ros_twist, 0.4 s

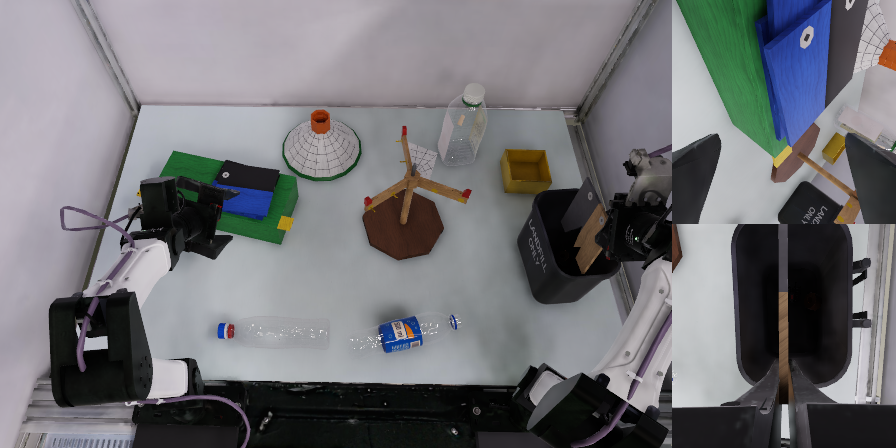R 241 -404 250, 72 6 -69, 6 -100 -2, 5. L 355 268 115, 72 -19 -67, 63 -23 74, 90. Camera -180 27 983, 51 2 -86, 2 -100 -1

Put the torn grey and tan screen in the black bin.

right_twist: {linear: {x: 0.001, y: 0.001, z: 0.006}, angular: {x: 0.00, y: 0.00, z: 0.00}}
right_gripper: {position: 0.000}
left_twist: {linear: {x: 0.001, y: -0.002, z: 0.001}, angular: {x: 0.02, y: -0.02, z: -0.01}}
left_gripper: {position: 0.090}
